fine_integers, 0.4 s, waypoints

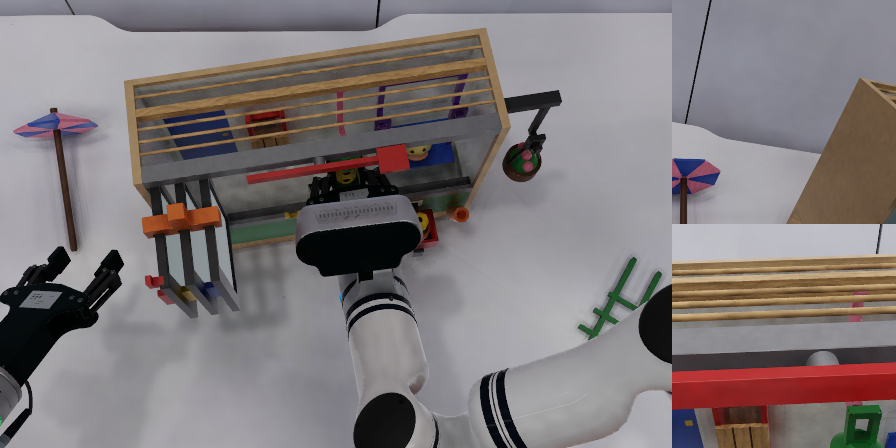R 439 -7 136, 85 12 -51, 14 -99 0, 23. L 330 238 190, 81 -31 -50, -16 -93 33, 53. Camera 156 4 868, 30 0 -96, -1 -100 0
43924,-725,13624,-26604,-1944,-15229,2345,33008,23768,19016,24420,221,13115,5320

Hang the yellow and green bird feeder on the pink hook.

44430,-678,13681,-26601,-1973,-15214,1242,33008,23769,19016,24418,221,13113,5366
